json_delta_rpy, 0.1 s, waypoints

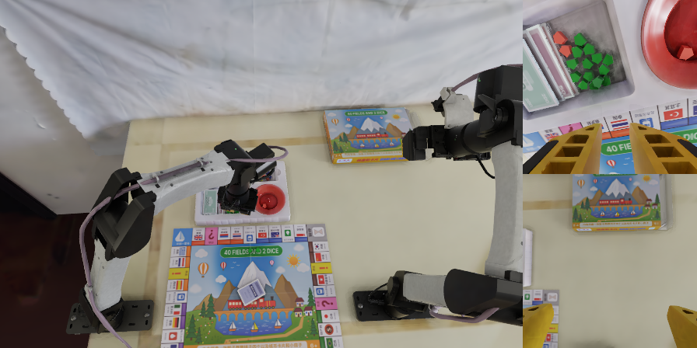R 268 -395 320, 47 0 -88, 0 -100 -1, 94. L 254 36 74, 1 4 -100, -25 -97 -4, 21. Camera -116 -10 874, 51 -2 -86, -4 -100 0

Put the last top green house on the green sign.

{"right": {"position": {"x": 0.0, "y": 0.1, "z": 0.2}}, "left": {"position": {"x": 21.0, "y": 7.0, "z": 4.7}, "rotation": {"roll": -1.4, "pitch": 1.1, "yaw": 19.8}}}
